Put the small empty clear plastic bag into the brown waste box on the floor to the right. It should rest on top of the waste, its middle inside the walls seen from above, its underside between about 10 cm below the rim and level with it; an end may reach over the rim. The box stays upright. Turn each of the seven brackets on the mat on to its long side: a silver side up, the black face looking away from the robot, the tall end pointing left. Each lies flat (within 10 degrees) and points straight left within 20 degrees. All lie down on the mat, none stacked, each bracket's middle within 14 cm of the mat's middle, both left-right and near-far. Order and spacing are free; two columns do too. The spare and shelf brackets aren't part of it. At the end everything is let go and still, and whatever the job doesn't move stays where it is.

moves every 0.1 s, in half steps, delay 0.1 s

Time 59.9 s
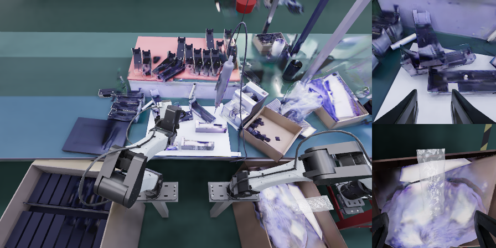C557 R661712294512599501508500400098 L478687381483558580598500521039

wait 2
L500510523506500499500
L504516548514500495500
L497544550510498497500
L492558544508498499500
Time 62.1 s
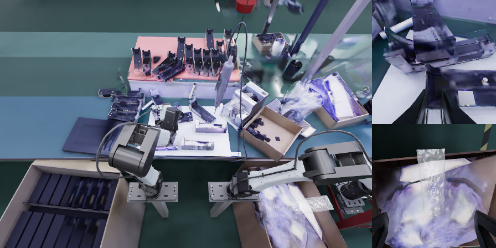C557 R661712294512599501508500400098 L476699384482566573598504521017

L521442466453506490490
L528434466452504487490
L532432464454504485490
L538440459454504485490
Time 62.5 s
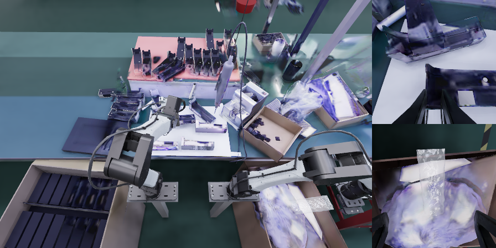C557 R661712294512599501508500400098 L480691381486582556598505516017

L543450455451504486490
L547464453448504486490
L551470451445506487490
L553472449444506488490
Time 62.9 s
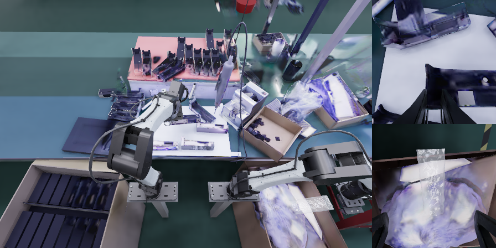C557 R661712294512599501508500400098 L487684377493595532599503512017

L552474447446506489490
L551478448446506489490
L549480447446506492490
L549482451445506494490
